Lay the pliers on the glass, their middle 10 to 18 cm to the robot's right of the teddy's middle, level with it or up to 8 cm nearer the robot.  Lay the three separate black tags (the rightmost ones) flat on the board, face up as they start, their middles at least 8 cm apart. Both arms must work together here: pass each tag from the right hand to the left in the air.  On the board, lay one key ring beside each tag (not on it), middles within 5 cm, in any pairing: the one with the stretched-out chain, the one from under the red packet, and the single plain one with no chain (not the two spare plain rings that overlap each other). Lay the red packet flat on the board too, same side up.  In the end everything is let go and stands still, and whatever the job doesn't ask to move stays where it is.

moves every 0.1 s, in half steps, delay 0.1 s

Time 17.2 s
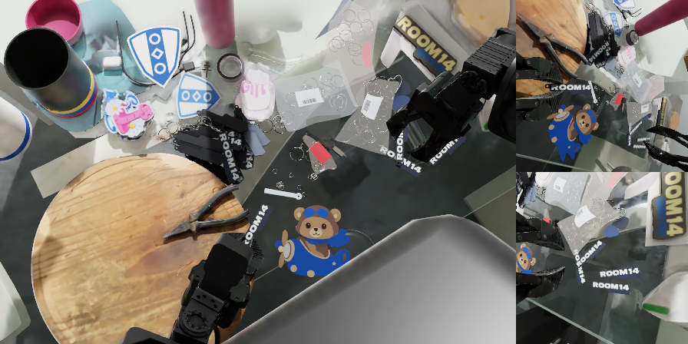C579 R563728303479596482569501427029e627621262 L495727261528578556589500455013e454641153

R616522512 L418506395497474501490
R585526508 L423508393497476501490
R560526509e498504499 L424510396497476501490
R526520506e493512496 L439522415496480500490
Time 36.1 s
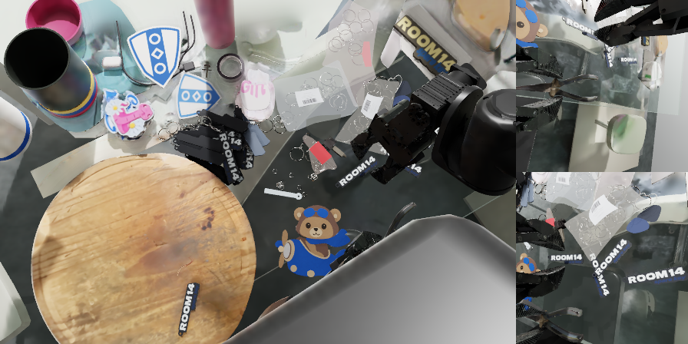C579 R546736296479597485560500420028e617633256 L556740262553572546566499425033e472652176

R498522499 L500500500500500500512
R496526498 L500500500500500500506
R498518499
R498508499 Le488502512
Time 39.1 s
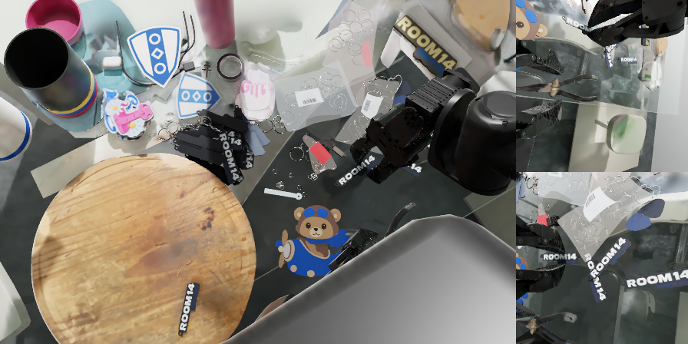C579 R546741296479597484561500421019e615635256 L556740262553572546566499425045e470652177

hold
hold
hold
R503500499500500500504
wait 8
R498498499 L500494500
R498494499 L500486500
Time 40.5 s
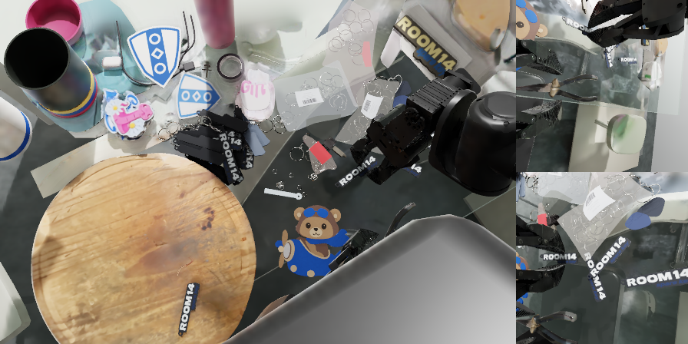C579 R546741296479597484561500421019e615634256 L556740262552572546566500425045e470652177

R496488498500498500500 L496472505499500502489
R496484498 L490464506498500504489
R492480498500496500500 L478458518499500502492
R490476497500494500500 L467460526499498502500
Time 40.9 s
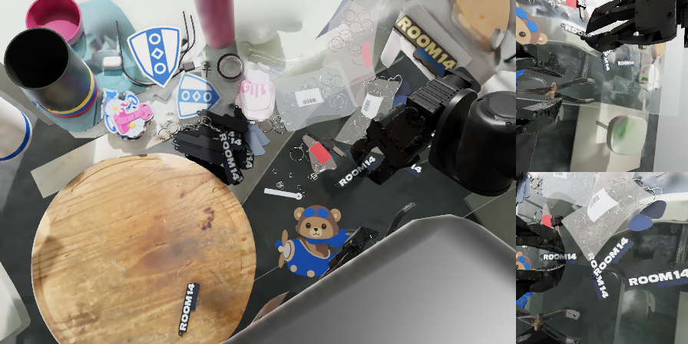C579 R546738295480597483562500422019e616634256 L554733263551573544566499425036e468652177

R482476500 L448468539498498504500
R477476502502496501500 L443470543e461500525
R465476503502494501500 L434474548499498502500e457498528
R459478502 L433474550500496504500
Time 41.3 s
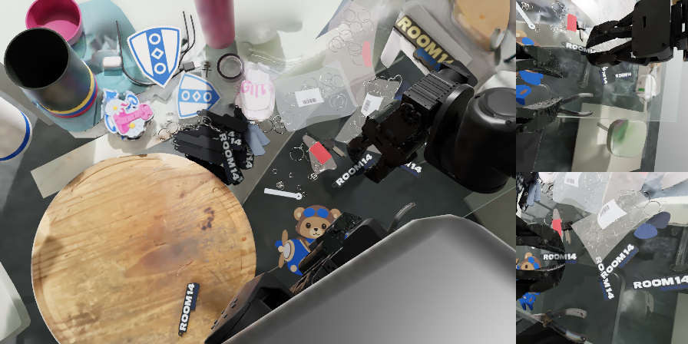C579 R542733295481597483565500424019e615634257 L543728270550575543567499426036e462651180

R454478504499496502500 L436474549500496504500
R454476504499494502500 L440474546498498504500
R452476508 L435474546
R453476506502496501500 L436472549499498502500
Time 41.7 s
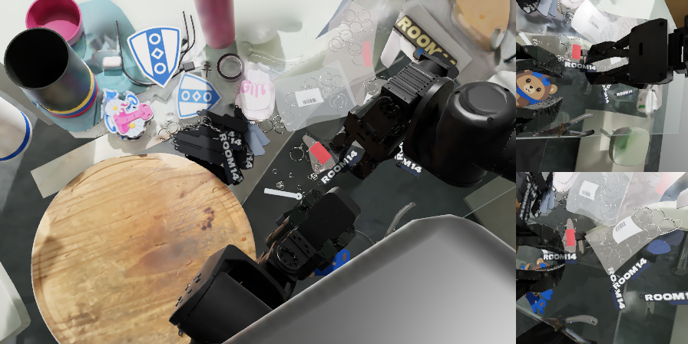C579 R535729296482597482567499426019e612636259 L530723278547577543568500426036e456651185

R456480503501496503500 L438478545
R462482501501496503500e486502524 L444480546498498504500
R475488501e494496526 L459494538
R482490505 L477500538
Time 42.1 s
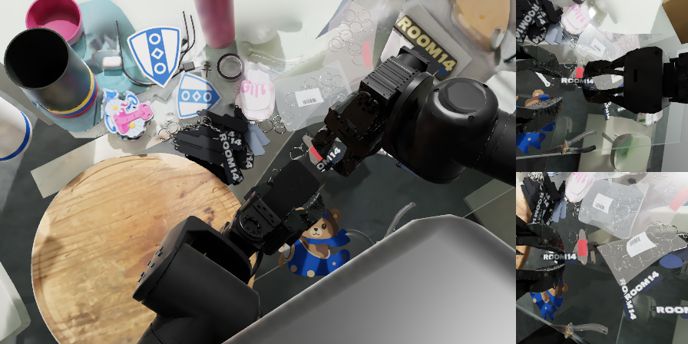C579 R528726296481597482568500427019e609638262 L519720286545579542569500427036e452650190

R489494504 L498516526
R494496499 L508524524
R496498498 L514526518
Re504490520 L515524514
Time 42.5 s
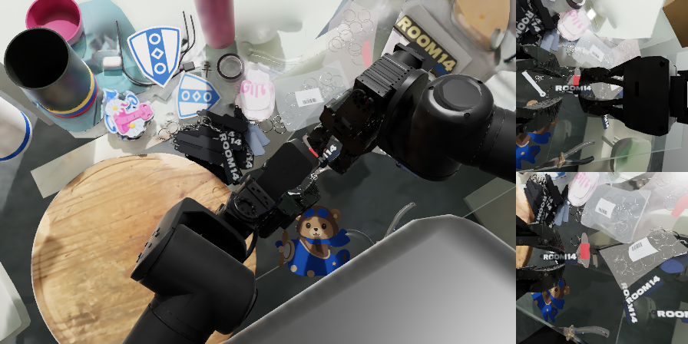C579 R527726297481597483568500427019e609637264 L520724291545579542569500427036e453650194

Re506488523 L511518510
L507510508e498498517
L504504506e494496513
hold
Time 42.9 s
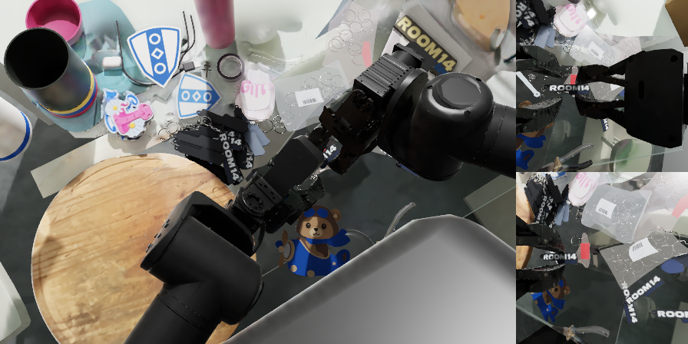C579 R527726297482597483569500427019e609636266 L522726292545579542569499427036e454650196

hold
hold
hold
hold
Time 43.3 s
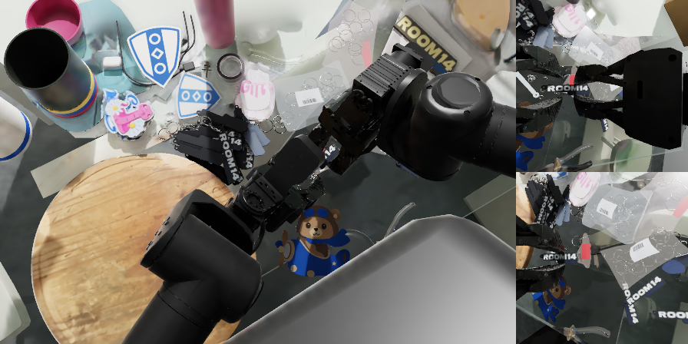C579 R527726297481597483569500427019e609636266 L522726293545579542569500427036e454650197

hold
hold
L500500500500498500464
L500500500500498500464
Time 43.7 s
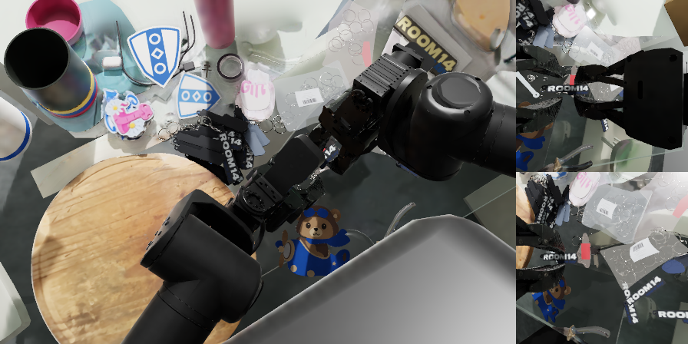C579 R527726297481597483569500427019e609636266 L522727293545579543569500428025e454650197

L501500498500500500475
L499500502500500500488
L499500502500500500488
L499500502500500500488
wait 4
R498500499500498500514
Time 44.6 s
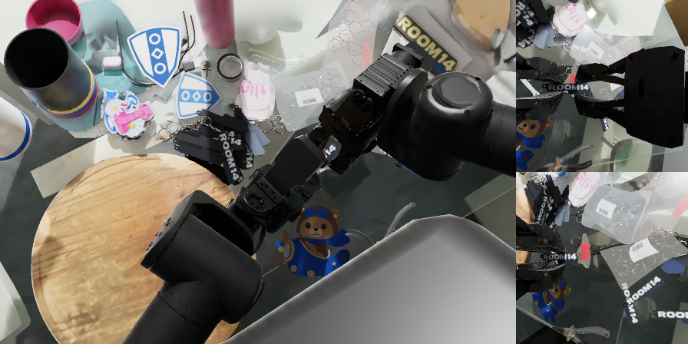C579 R527726297481597483569500427019e609636266 L522727292545579542569499427013e454650197

R498500499500498500510
R500500500500500500507
hold
hold
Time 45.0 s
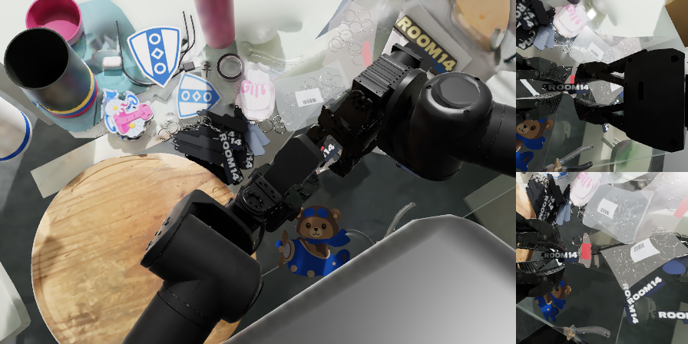C579 R527726297481597482569500428028e609636267 L522727293545579542569500428013e454650196

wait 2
R506498505 L492500494500496500490
R510494507500498500500 L484500488500490500490
R532492516 L451506476499480502490
R556494523500496500500 L423508471499474502490
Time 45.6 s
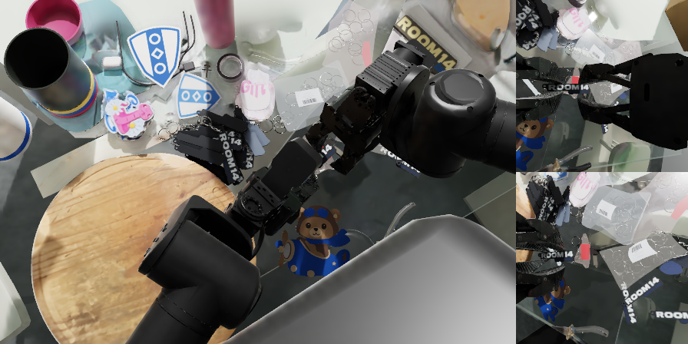C579 R529724298481596482570501428029e612633268 L518726291542578546574500433013e453650191

R592504531501494498500e553450519 L390510466497468501490
R611512536499494497500e557440519 L378506463498464499490
R629516541501494494500 L366506464500462500490
R631516542502494496500 L367506462498464499490
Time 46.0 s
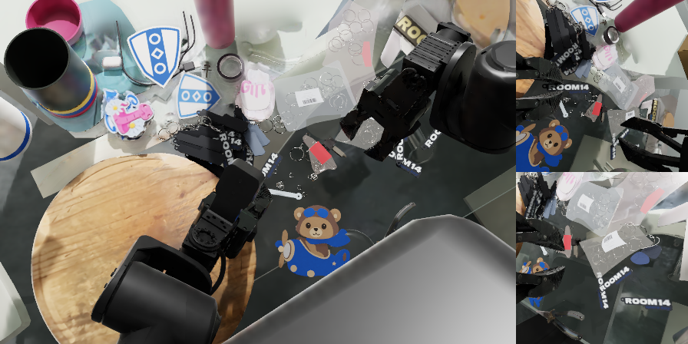C579 R547725305481596481573501432029e621624271 L494727285529578555588501453013e450648177

R633518538500494496500 L366508464498464499490
R635520539500496496500 L367508466500464500490
R621520535500496496500 L391518469500470500490
R613522533500496496500 L411526472497476501490
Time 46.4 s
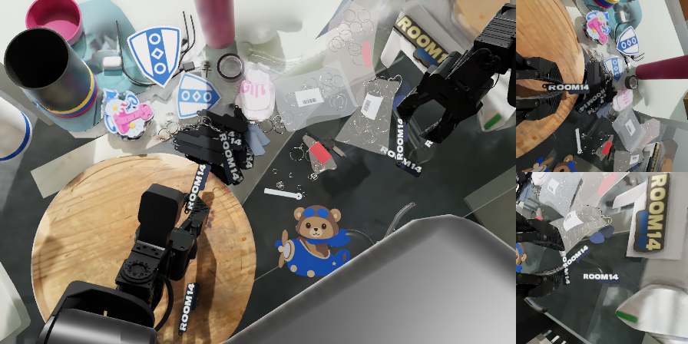C579 R569728311482596480576501435029e627615273 L471728280517578560596500473013e448645166

R579526525e496504503 L448532479497486501490
R557528519e489516499 L472532489500492500490
R521524508 L490526493
R506518505 L495516496
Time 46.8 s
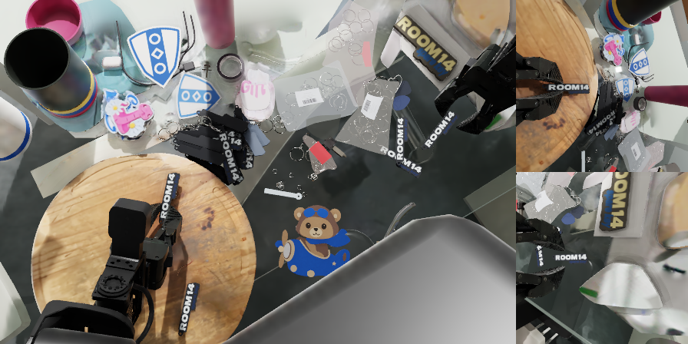C579 R584733316484597480577500436029e627615274 L462733277511578561598500482013e449644163

R496510498 L500506500
R499504497
hold
hold
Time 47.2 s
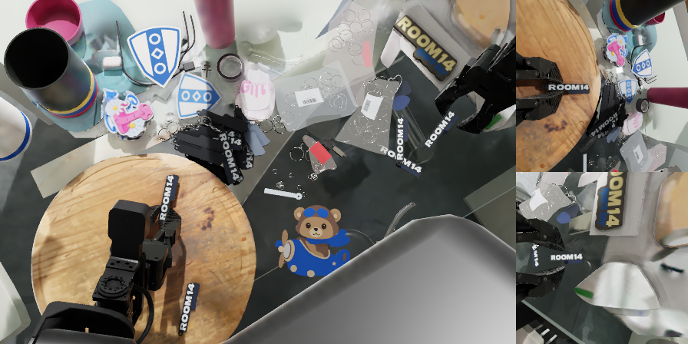C579 R584735316483597480576500436029e625616274 L461735277511578561599500483013e449645163

hold
R499510497 L501500498500500500521
R498516499 L501500498500500500521
R496524498 L501500498500500500517
R496528500500498500500 L500500500500500500507
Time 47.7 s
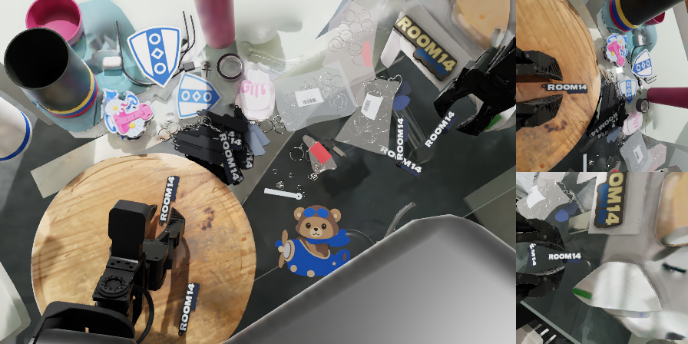C579 R584738316484597480577500436029e624618275 L461735277511578561598500483031e449644163

R496520500 L500490500
R496510503 L500478500
R499506502 L498472499
R500506500 L496472500
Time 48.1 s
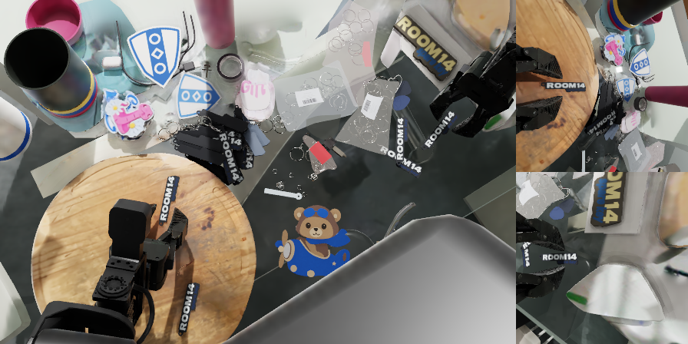C579 R584741316484597480577500436029e622620275 L462732277511578561598500482032e449644162

R498506499 L496484500
R500506500 L496494500
R501504498 L497500496
R501504498 L496500498
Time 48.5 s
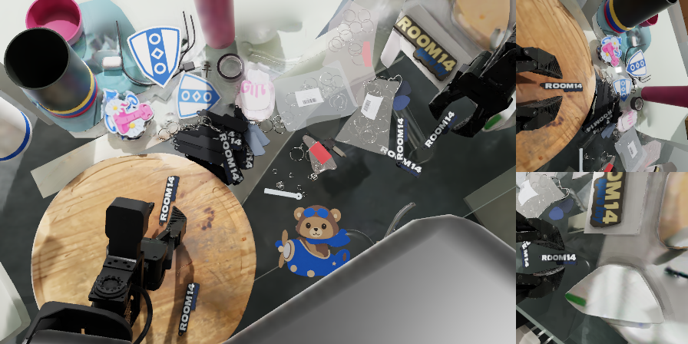C579 R583741316483597480577500437030e621621275 L462729277511578561598500482032e448644162

R501504498 L496500498
R501504498 L496500498
R501504498
R501504498
R501504498
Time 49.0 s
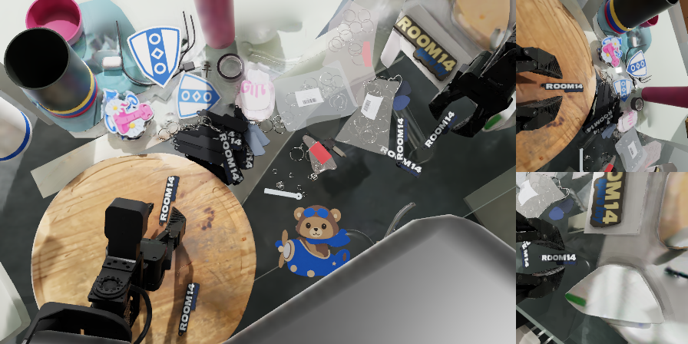C579 R583741316484597480577500437030e621621275 L461729277511578561598500483032e448644161

R501504498
R501504498
R501504498
R501504498
R501504498
R501504498
R501502498
hold
R501502498500502500494
R501502498500502500494
R501502498500500500488
R501502498500500500488
R498502499500500500488
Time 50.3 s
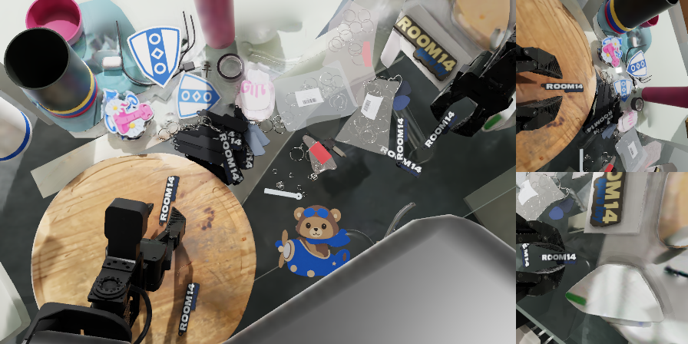C579 R584741316484597480578500437021e621621275 L461729277511578561598500483032e448644161

R498502499500502500488
R499502497500502500489
R501502498500500500494
R501502498500500500494
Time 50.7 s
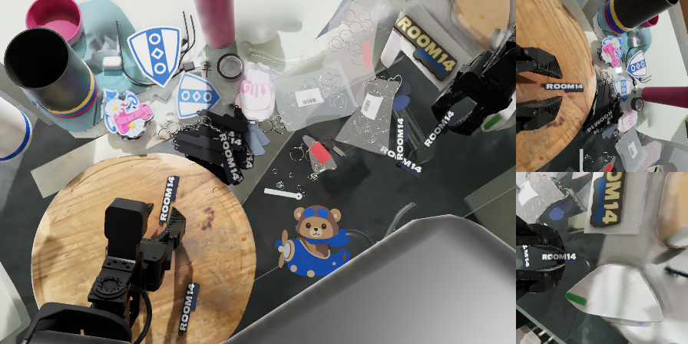C579 R584741316483597480577500436020e622621275 L461729277511578561598500483032e448644161

R501502498500500500494
R501502498500500500504
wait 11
R499498497 L506498501500504500500
R498494495 L514498503500506500500
R495484493500502500500 L534494508500510500500
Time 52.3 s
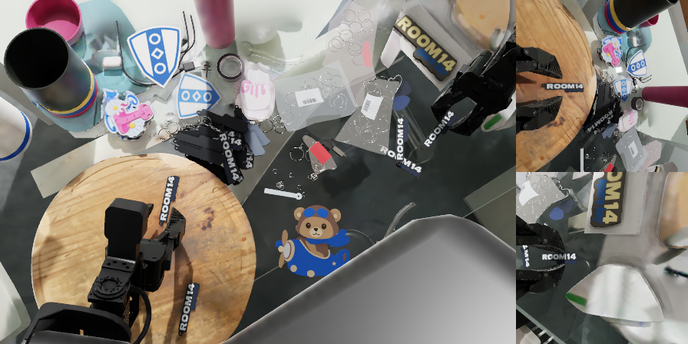C579 R583741315483596480577500436020e622620275 L462729277512578561598500481032e448644162

R495476496 L548492510500516500500
R480472490501504498500 L564488515500520500500
R467472486 L569486518500522500500
R443476476499502502500 L575484519501522498500
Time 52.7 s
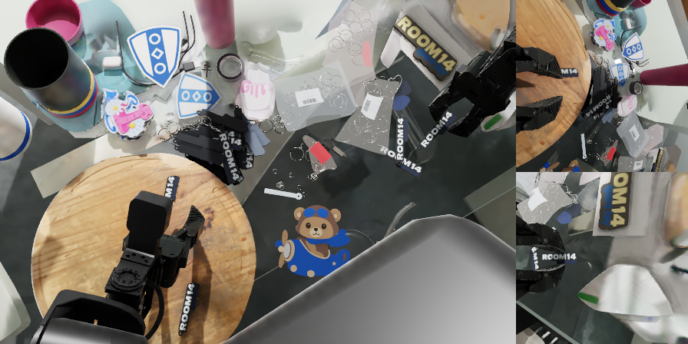C579 R580736314484597481575500434020e625618273 L471728278518579559596500471032e447644165

R432480476499504502500 L574484518501522498500
R418482471 L574486518500524500500
R410482470501502503500 L573484520502524501500
R408484470501504503500 L574484521503522499500
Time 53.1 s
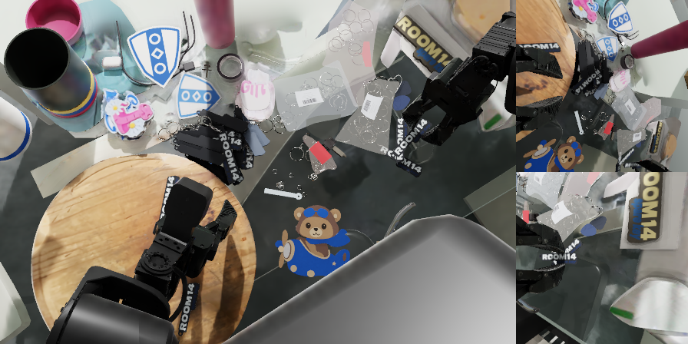C579 R564732309483597482573500432020e624621270 L487725282528579554589500454032e446646172

R408484466e472542475 L574486516501522498500
R408482470499502502500e467546477 L574486516500524500500
R404482473499504502500 L572486517502524501500
R404482473501504503500 L574486518502522501500
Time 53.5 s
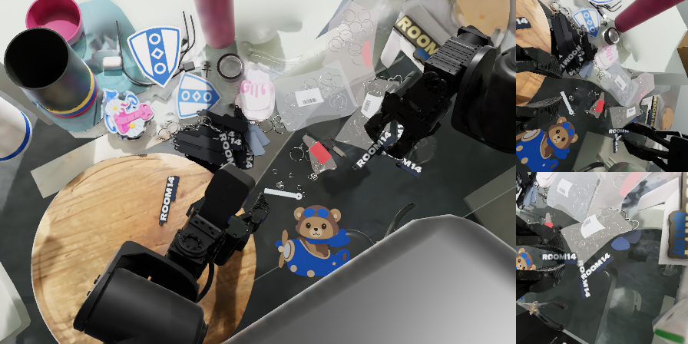C579 R548730303484597482571499430020e618629266 L502722285536579550581500441032e447648181

R404482473 L572488517500522500500
R417482475500502504500 L569490518501522498500
R426484479498504504500 L557496519502518501500
R449488486 L547508518502512501500
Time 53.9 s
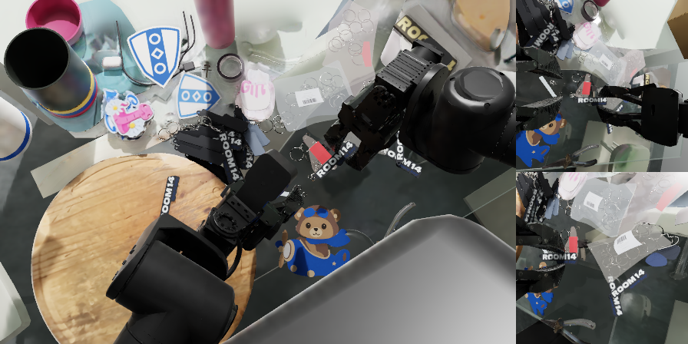C579 R532727298482597482569499428020e611635264 L515721288543579544572500430032e449649190

R461490492 L542514518500510500500
R483494498e497498514 L529522514
R492496498e505492518 L521522517
R501498503 L513520511
